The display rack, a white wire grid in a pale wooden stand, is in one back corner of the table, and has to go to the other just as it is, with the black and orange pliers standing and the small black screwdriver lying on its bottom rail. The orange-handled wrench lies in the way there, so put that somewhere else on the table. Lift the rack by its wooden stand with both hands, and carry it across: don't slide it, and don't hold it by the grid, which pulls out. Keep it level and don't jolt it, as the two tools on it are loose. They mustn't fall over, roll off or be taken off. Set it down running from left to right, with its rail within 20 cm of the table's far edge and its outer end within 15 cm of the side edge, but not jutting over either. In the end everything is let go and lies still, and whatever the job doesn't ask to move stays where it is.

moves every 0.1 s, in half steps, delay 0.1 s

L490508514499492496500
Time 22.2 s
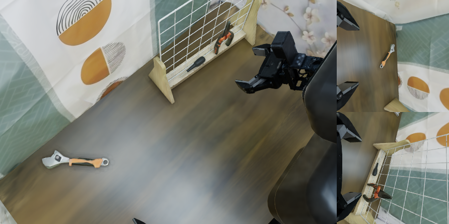C572 R548700348428556541549500587107e655642280 L464703241453558567581499558107e565645173

L483514528495484491500
L472514551496480489491e453542517
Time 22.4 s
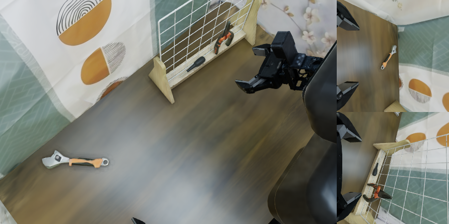C572 R548700348428556541549500587107e655642280 L464705242452561563579498562107e563646174

L465514562495476487491e438552527
L464516564493476486487
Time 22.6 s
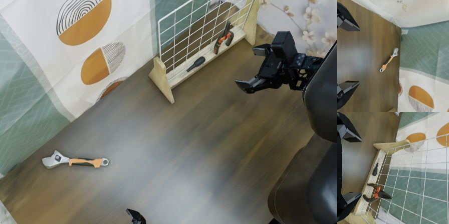C572 R548700348428556541549500587107e655642280 L461706245450563559574496567105e561649175

L464514569494474485492
L462514570495474487490e440562586
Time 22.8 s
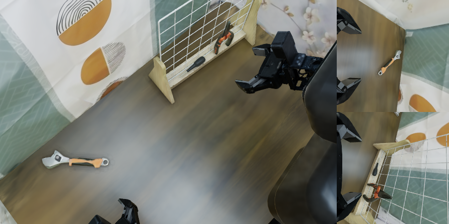C572 R548700348428556541549500587107e655642280 L458710251448570549565495576095e554657183

L460514570495474487493e438552591
L460518566494474485490
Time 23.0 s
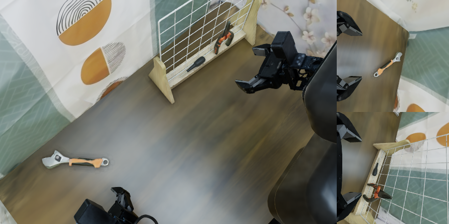C572 R548700348428556541549500587107e655642280 L454713256448575541556494582090e548663192

L462516570494472485493
L462518570494472485490
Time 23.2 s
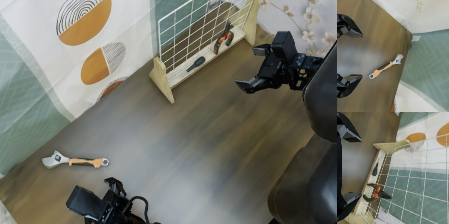C572 R548700348428556541549500587107e655642280 L451715262448579533547494588084e543667202

L460518566494474485493
L460522560493474486490
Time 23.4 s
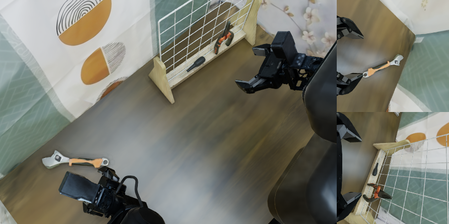C572 R548700348428556541549500587107e655642280 L448717268450583526537494593079e536669210

L460522560493474486493
L477512541497484491500
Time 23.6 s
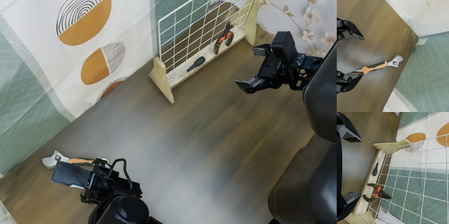C572 R548700348428556541549500587107e655642280 L444720274452586518527496596073e529670216

L479508536497488493493
L480514533497484491494e455494529
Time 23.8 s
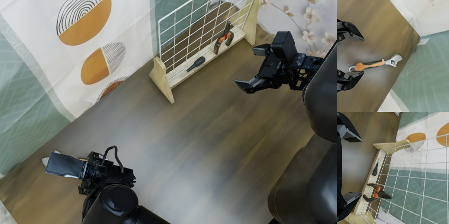C572 R548700348428556541549500587107e655642280 L442721277454588514522496598070e524670220

L480512539497484491500
L486508525496490495500
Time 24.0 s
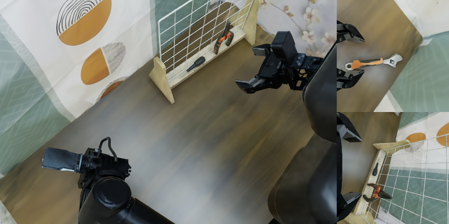C572 R548700348428556541549500587107e655642280 L440723280456590509516497599066e521669223

L490506525498494494494
L490508519498492494494e468494506
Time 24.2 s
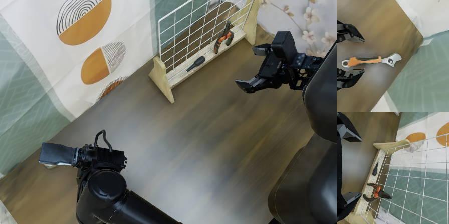C572 R548700348428556541549500587107e655642280 L439724282458590507512498599065e518669225

L490504519499492496500e468494501
L492504512497496497500
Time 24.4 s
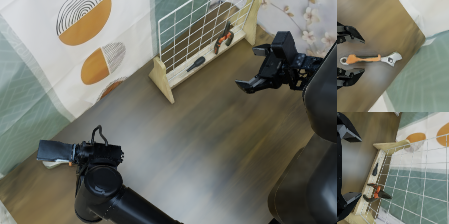C572 R548700348428556541549500587107e655642280 L438724284460591505509498600061e515668226

L494504513499496496500
L494502513
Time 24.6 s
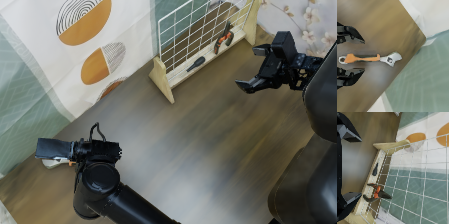C572 R548700348428556541549500587107e655642280 L437725285461592503508499600060e513667227

L493502511499496498500e473494491
L493504509499494498500e467492485
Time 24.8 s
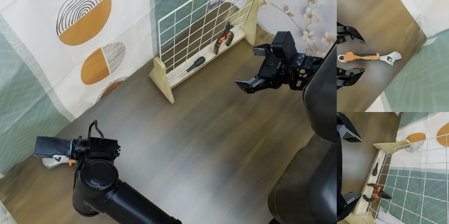C572 R548700348428556541549500587107e655642280 L437725287462592503506499600060e512667228

L493504505496496500500
L498502505
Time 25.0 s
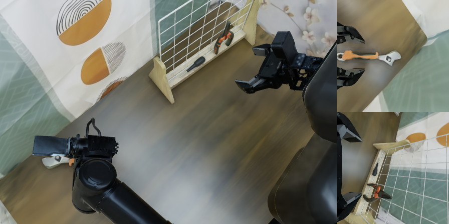C572 R548700348428556541549500587107e655642280 L436726287462592502504500600060e509666226

L500500504e492498496
hold
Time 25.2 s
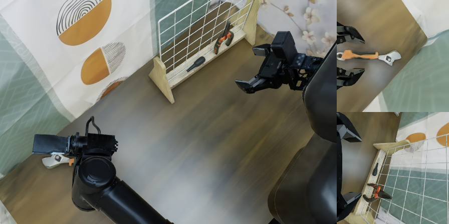C572 R548700348428556541549500587107e655642280 L436726288462593501503500600060e508666226

hold
hold
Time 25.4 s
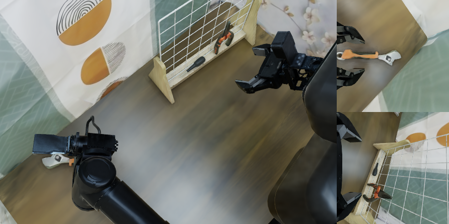C572 R548700348428556541549500587107e655642280 L436726288462593501503500600060e508666226

hold
L494510500
L490518502500502500500
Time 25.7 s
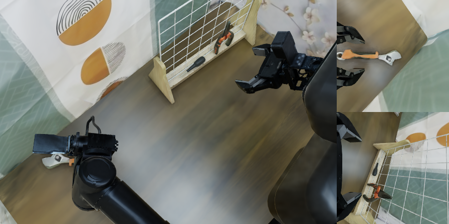C572 R548700348428556541549500587107e655642280 L436726288462593501503500600060e508666226

L485526501e468490484
L484528502500504500500e463488482
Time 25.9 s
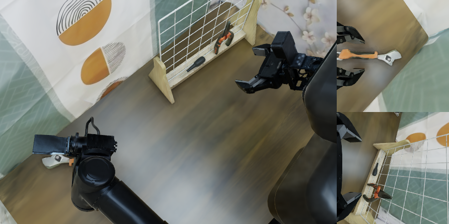C572 R548700348428556541549500587107e655642280 L435729288463593501504500600060e506665226

L484526497
L490516502
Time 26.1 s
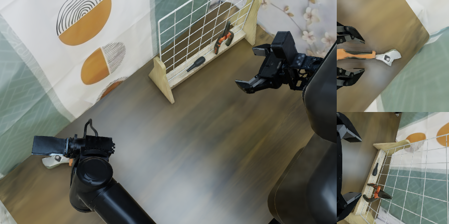C572 R548700348428556541549500587107e655642280 L433732288463593502505500600060e503664224

L492514501
L492512501e476492488
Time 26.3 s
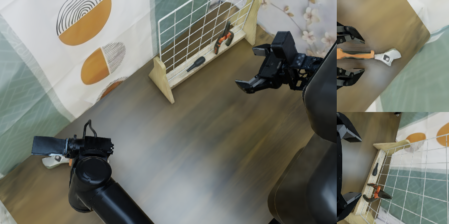C572 R548700348428556541549500587107e655642280 L432733288463593502505500600060e502664224

L494512500500502500500e475490484
L492510496
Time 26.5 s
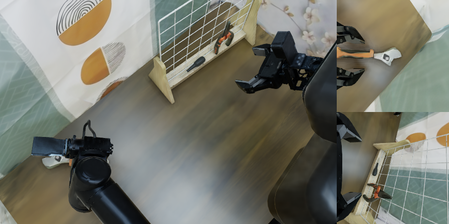C572 R548700348428556541549500587107e655642280 L432734288463593502505500600060e500663223

L494510502
L494508502
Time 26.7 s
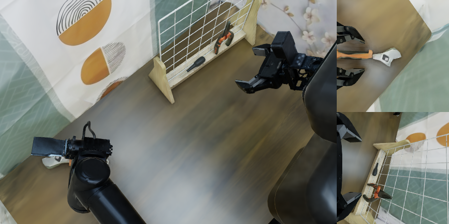C572 R548700348428556541549500587107e655642280 L431736288463593502506500600060e498663223

L494508500
L496506501e484492491
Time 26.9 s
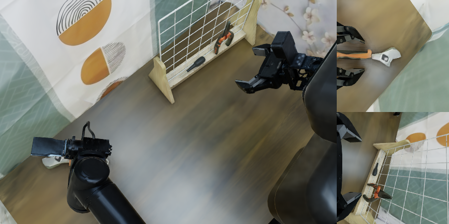C572 R548700348428556541549500587107e655642280 L431736288463593502506500600060e498662223

L496502501500502500460e486494490
L497500497499502503460
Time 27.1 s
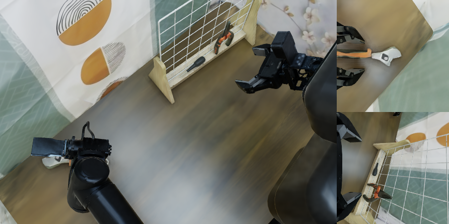C572 R548700348428556541549500587107e655642280 L431737288463593502506500600054e497662223

L500500500501500502460
L500500500500500500467
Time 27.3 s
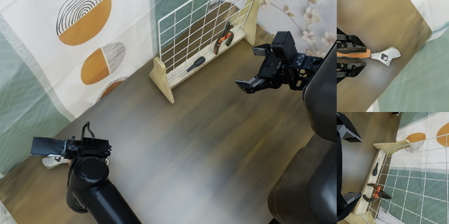C572 R548700348428556541549500587107e655642280 L430737288462593502507500600034e496662222

L500500500500500500467
L500500500500500500467
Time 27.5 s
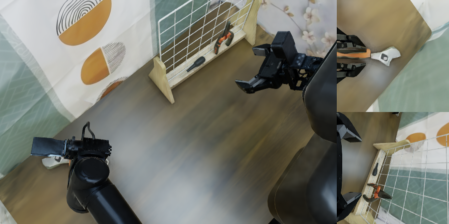C572 R548700348428556541549500587107e655642280 L430737288462593502507500600034e496662222

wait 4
L502482499
L502466499
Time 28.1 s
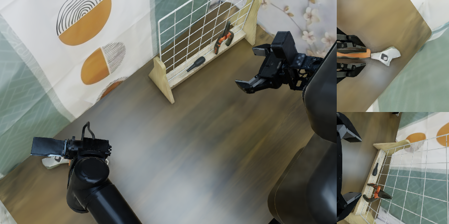C572 R548700348428556541549500587107e655642280 L431737288463593502507501600034e496662222

L509450490503504501490
L520444480501508502490
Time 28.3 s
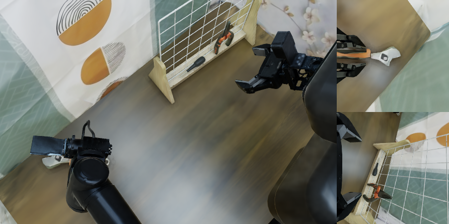C572 R548700348428556541549500587107e655642280 L432733288463593502508500600034e497662220

L534464466501512502490
L544482462501514502490
